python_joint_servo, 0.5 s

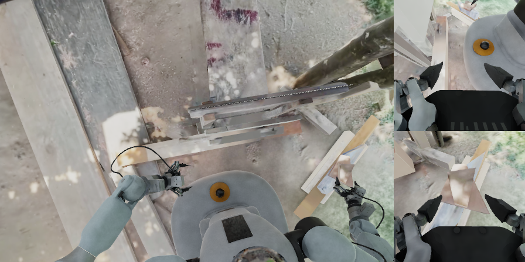R joints 43 -48 -139 80 73 26 -9, -14 -640 129, 59 -33 -73, -48 -88 0, 92. L joints 15 -11 52 -120 -29 2 44, 228 111 316, -11 -71 -69, -99 16 -1, 91. Camera 349 51 1524, 5 -1 -100, -26 -97 0
right.servo_j([0.751, -0.829, -2.418, 1.392, 1.282, 0.451, -0.154])
right.gripper.move(0.092)
left.servo_j([0.258, -0.185, 0.903, -2.091, -0.509, 0.042, 0.769])
left.gripper.move(0.091)

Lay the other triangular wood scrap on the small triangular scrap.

right.servo_j([0.330, -0.796, -2.132, 1.676, 1.383, 0.307, -0.138])
left.gripper.move(0.092)
